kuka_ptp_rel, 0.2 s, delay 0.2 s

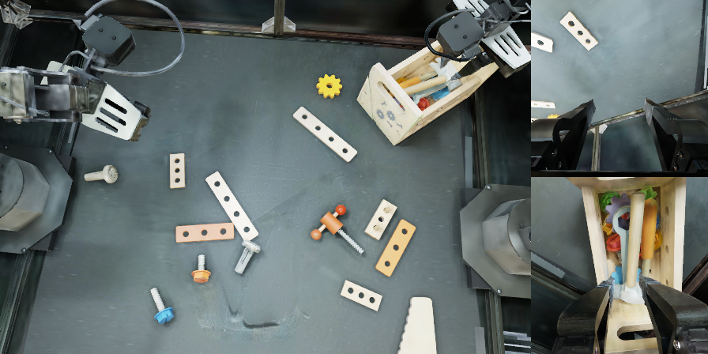R joints -71 -2 24 14 72 -109, 283 -321 127, -13 18 -97, 83 56 0, 23. L joints 13 -24 41 26 61 -62, 138 227 167, 42 -15 -89, 43 90 5, 60. Camera -122 -21 711, 29 3 -96, 9 -100 0

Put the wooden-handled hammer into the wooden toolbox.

R: PTP_REL {A1 -0.37, A2 -2.22, A3 0.54, A4 -0.09, A5 1.76, A6 0.03}
R: GRIP(22.1)
